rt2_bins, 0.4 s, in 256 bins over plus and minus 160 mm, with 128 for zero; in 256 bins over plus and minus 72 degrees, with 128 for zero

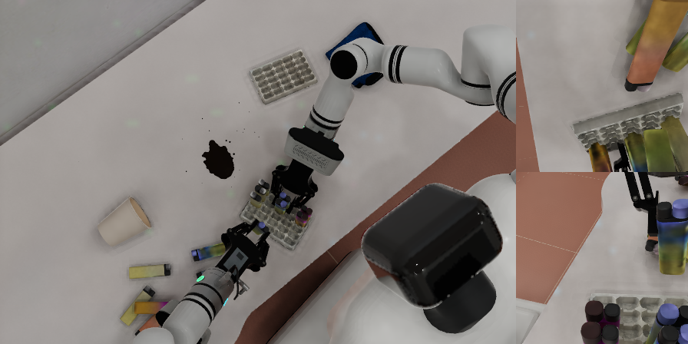R 262 -35 21, -16 62 -76, 97 25 0, 26. L 248 50 92, 17 -78 -61, 98 5 21, 22. Camera 117 178 1203, 18 -18 -97, -70 -71 0

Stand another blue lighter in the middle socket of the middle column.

0 128 128 128 128 128 128 146 131 105 114 123 145 143 255
